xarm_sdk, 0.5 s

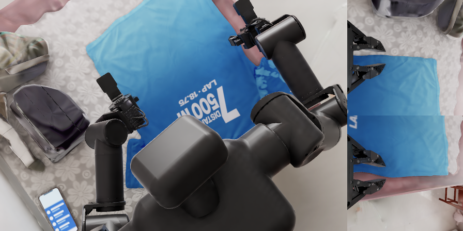R 337 -467 50, 38 -2 -93, -5 -100 0, 37. L 388 3 50, 37 -2 -93, -5 -100 1, 36. Camera 54 25 1505, 13 -10 -99, -60 -80 0
right.set_servo_cartesian([337.2, -467.5, 50.0, 179.7, -22.1, -2.9])
right.set_gripper_position(307)
left.set_servo_cartesian([388.2, 2.7, 50.5, 179.7, -22.0, -2.6])
left.set_gripper_position(300)

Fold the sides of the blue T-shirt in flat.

right.set_servo_cartesian([337.8, -468.0, 42.5, 179.7, -22.1, -2.9])
right.set_gripper_position(300)
left.set_servo_cartesian([390.2, 4.3, 42.7, 180.1, -22.1, -2.8])
